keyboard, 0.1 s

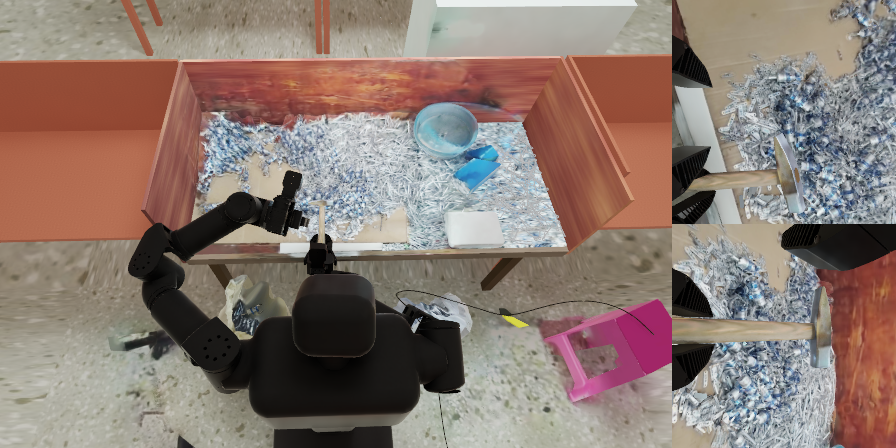R -35 1150 610, 1 34 94, 100 -1 -1, 22. L -117 1058 628, 9 89 45, 96 4 -28, 50. Camera 1251, 1 87 50, 100 -1 0

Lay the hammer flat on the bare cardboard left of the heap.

R> x22 L> d12 r3 w5 i1 q3 l1 x1
